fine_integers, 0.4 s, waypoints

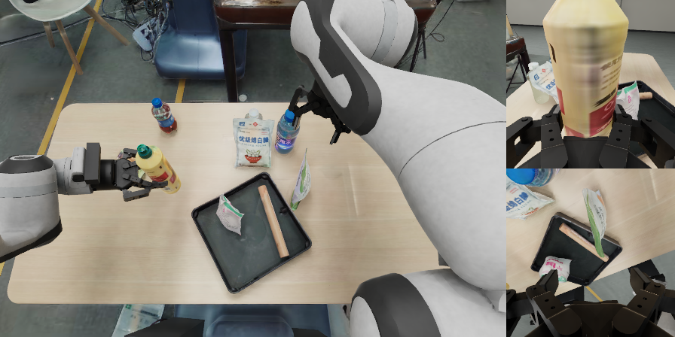R 568 -147 311, -40 12 -91, -39 -92 5, 85. L 474 230 223, 24 -92 -32, -97 -25 1, 49. Camera 223 -32 895, 38 3 -92, 8 -100 -1
56819,-14673,31090,-29666,6280,6641,8493,47373,23000,22277,16631,-12698,11828,4918

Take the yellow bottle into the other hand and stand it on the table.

55197,-14794,21358,-31449,2999,5806,8455,44681,34154,14717,16357,-12950,11866,905
